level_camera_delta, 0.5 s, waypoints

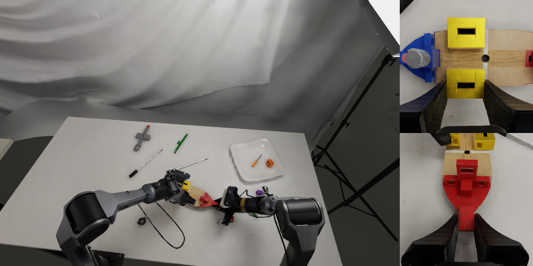R 96 892 339, -72 64 26, 34 0 94, 18. L -66 864 358, 8 96 26, 94 1 -34, 44. Camera 919, 2 77 64, 100 -3 0

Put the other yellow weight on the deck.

R500500500500500500486 L500505501499500500488
